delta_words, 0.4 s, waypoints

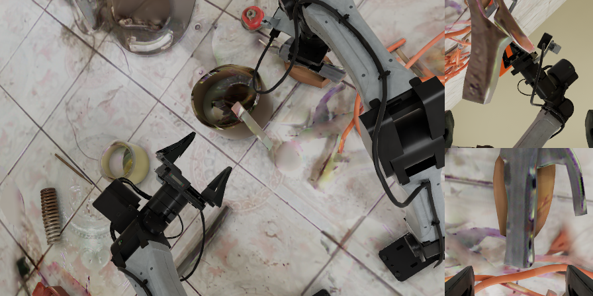R -54 721 334, -8 100 4, 51 0 86, 66. L -257 621 111, 58 27 77, -46 -67 58, 97. Camera 868, -34 92 19, 94 34 0

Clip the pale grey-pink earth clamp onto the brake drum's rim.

R right 0 close 1 L left 1 up 2 away 1 tipaway 0 open 1
